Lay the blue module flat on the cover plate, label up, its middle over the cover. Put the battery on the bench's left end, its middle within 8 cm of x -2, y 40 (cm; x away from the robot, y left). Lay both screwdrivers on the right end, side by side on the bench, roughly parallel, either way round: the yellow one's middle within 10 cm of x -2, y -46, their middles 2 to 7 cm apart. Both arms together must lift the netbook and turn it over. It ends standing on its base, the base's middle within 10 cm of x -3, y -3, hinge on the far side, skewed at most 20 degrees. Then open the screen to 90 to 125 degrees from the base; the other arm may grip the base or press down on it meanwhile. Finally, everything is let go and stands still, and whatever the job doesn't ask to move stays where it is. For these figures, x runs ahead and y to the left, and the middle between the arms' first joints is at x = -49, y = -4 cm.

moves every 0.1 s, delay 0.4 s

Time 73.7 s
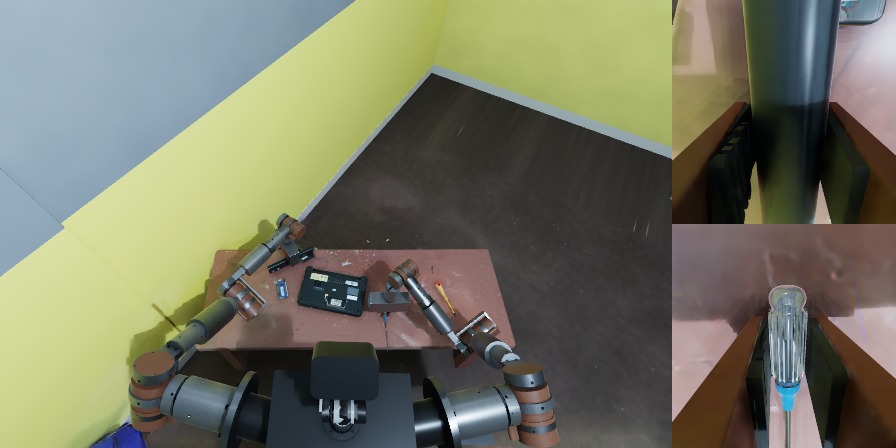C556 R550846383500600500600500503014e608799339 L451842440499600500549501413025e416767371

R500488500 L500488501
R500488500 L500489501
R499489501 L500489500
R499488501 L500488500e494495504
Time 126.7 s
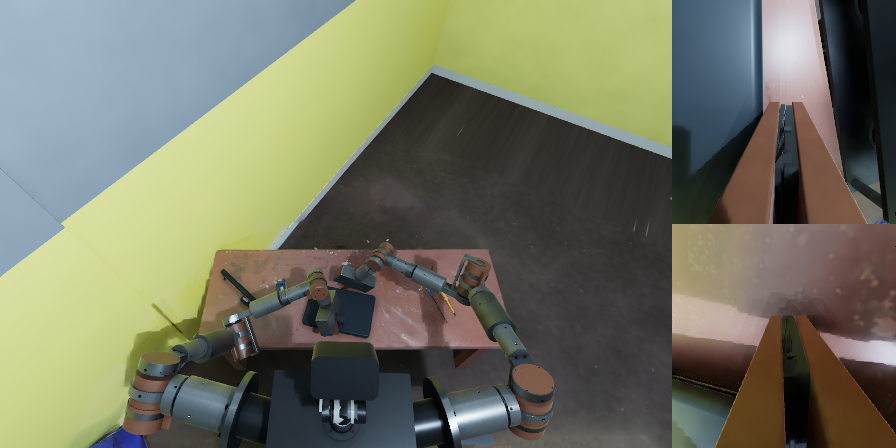C556 R509845411465593514591537481000e604762369 L501840361524590464480469407000e417792352

R502482510e502490504
R500496503
hold
hold
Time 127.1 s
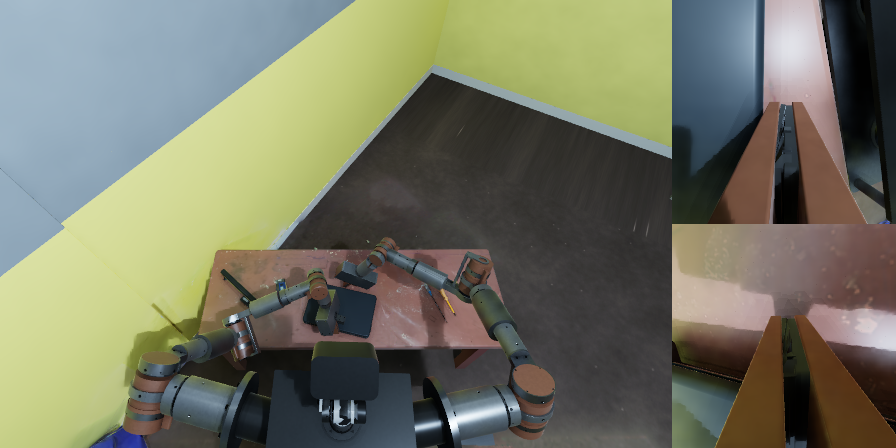C556 R510836414465593512591537483000e604760370 L501840362524591465480470407000e417792352

hold
L500491494e500502498
L498475483e501504495
L497473481501501500500e501505494
L499488491e500503497
L500498498
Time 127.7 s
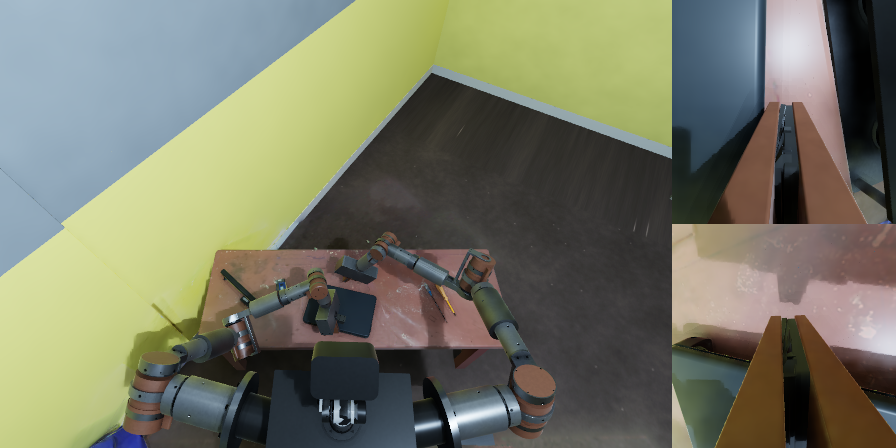C556 R510835415464593512591537483000e605758371 L501839362524591466481470407000e417792352

hold
hold
hold
R501504500
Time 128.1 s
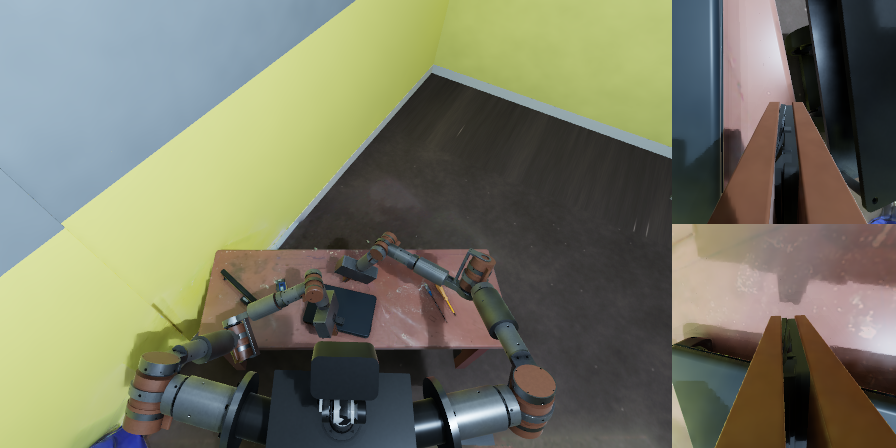C556 R510835415464593512591537483000e605758371 L500832357524591466480471406000e417793351

R501509500
R501510500 L500505502
R501510499 L501509503
R501511499500501500500 L500511502500502500500e495497505
R502511500 L500511502e494497506
R502510500 L499511502
